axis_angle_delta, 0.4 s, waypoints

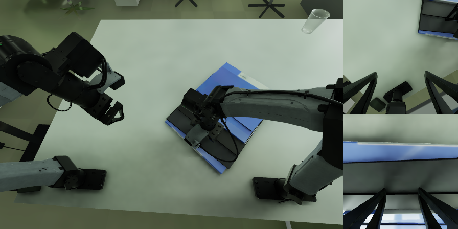R 202 -106 32, 5 -4 -100, 64 76 0, 65. L 194 223 217, 21 -15 -97, -54 -84 2, 98. Camera -31 5 618, 47 4 -88, 5 -100 -2

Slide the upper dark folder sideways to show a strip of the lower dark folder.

right position: -0.5 -0.4 -0.1; rotation: -0.09 0.98 0.19 2.3; gripper: 6.4
left position: 0.1 0.0 0.0; rotation: 0.62 -0.60 0.50 0.2
